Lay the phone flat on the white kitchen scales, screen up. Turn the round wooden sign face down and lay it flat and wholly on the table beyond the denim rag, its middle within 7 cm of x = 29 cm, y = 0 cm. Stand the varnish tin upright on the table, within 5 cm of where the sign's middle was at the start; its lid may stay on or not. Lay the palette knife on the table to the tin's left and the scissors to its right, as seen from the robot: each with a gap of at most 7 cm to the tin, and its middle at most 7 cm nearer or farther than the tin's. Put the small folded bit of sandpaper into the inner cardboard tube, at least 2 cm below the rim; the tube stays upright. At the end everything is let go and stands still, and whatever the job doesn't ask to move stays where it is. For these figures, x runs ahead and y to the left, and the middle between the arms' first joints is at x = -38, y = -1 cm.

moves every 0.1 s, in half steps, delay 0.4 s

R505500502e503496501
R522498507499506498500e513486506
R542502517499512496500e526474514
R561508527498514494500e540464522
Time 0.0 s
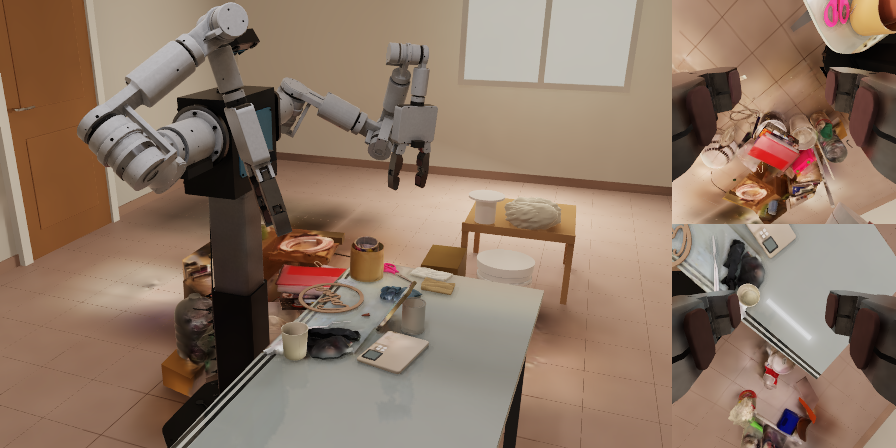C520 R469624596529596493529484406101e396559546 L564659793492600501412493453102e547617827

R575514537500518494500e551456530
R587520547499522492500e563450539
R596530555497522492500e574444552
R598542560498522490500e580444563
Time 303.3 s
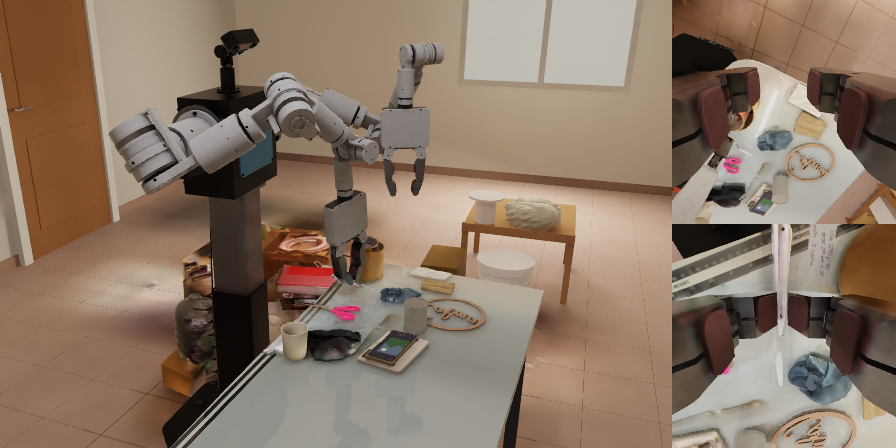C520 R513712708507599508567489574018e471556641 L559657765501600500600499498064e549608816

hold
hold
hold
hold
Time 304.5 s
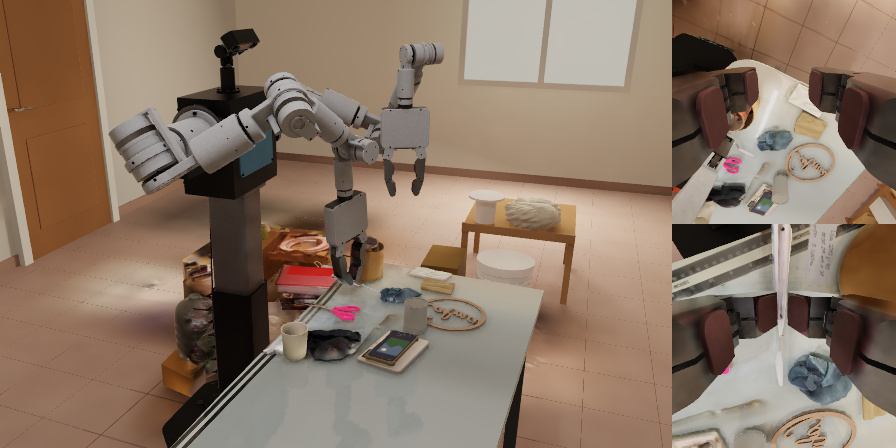C520 R513712708507599508567489574018e471556641 L559657765501600500600499498068e549608816

hold
hold
hold
hold
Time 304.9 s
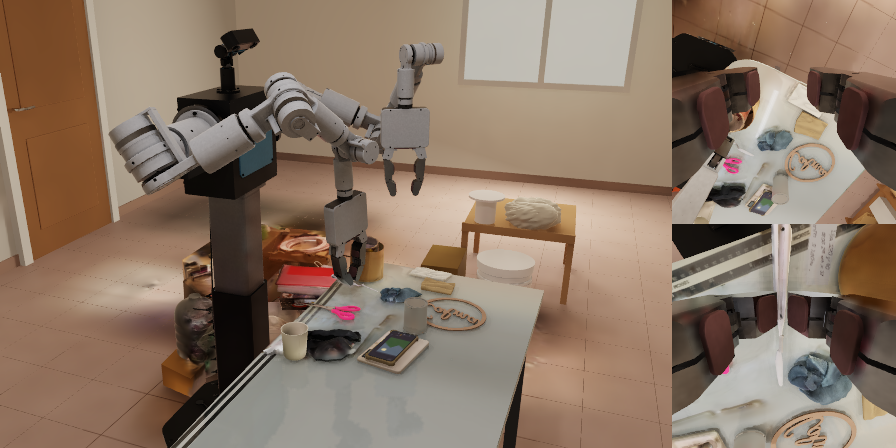C520 R513712708507599508567489574018e471556641 L559657765501600500600499498065e549608816

hold
hold
R502512499e503506503
R502536499e507520508
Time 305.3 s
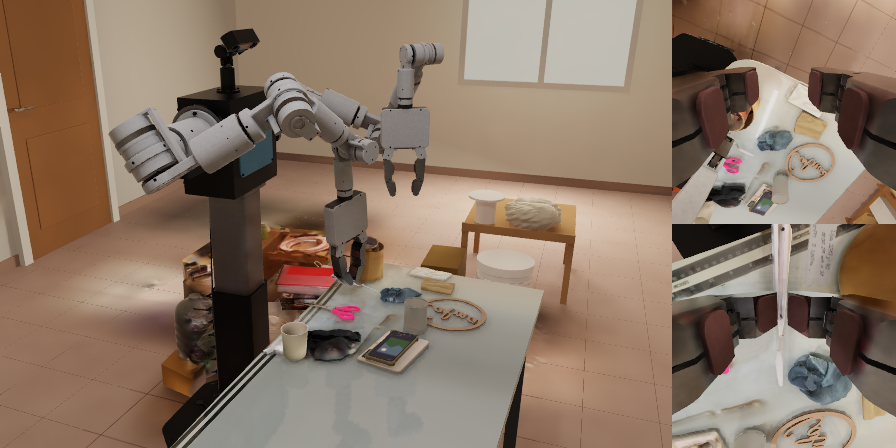C520 R513712708507599508567489574018e471556641 L559657765501600500600499498065e549608816

R498542501e509524507
R496522499e506514504
R498504501
hold
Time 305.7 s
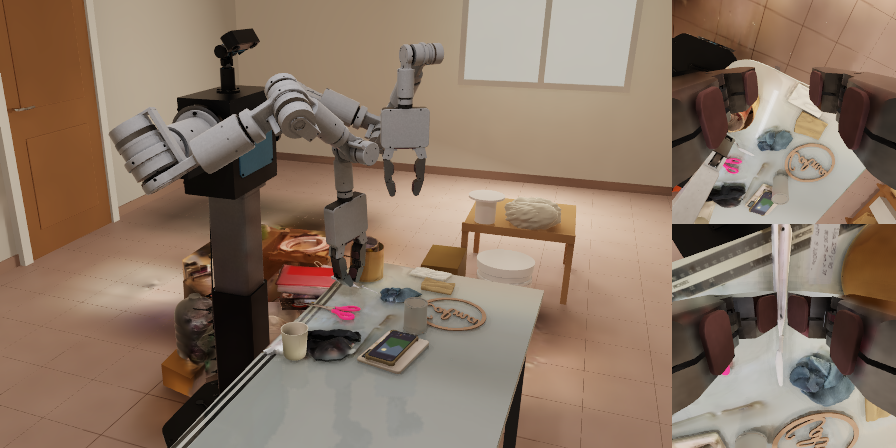C520 R513715708507599508567489574018e471557642 L559657765501600500600499498068e549608816

hold
hold
hold
hold
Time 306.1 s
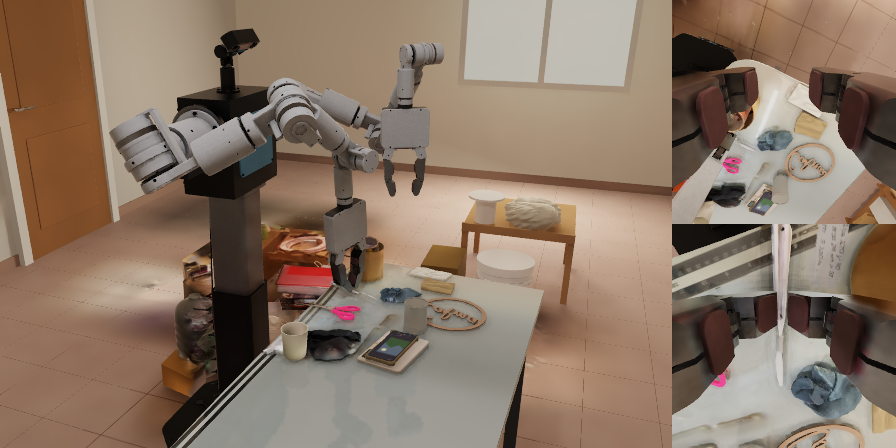C520 R513719708507599508567489574018e472560643 L559657765501600500600499498068e549608816

R500498500500500500526
R499498498500500500526
R500496500500500500507
R500496500
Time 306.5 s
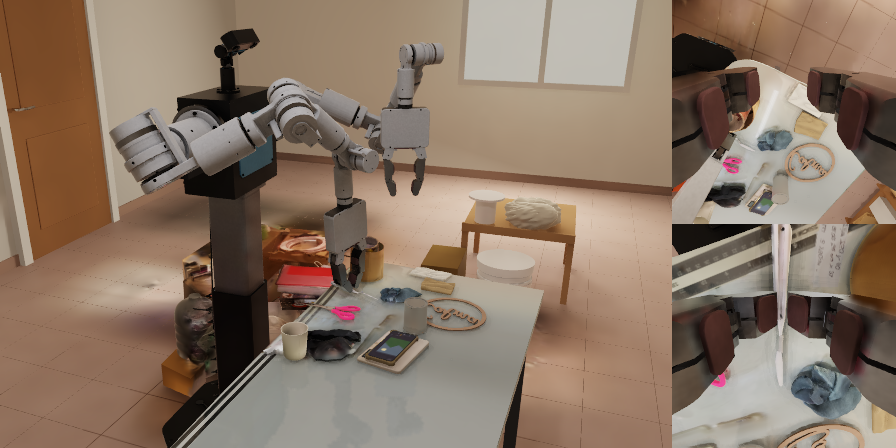C520 R513719708507599508567489574018e472560643 L559657765501600500600499498065e549608816

R499484498
R499470498
R500462500
R500458500
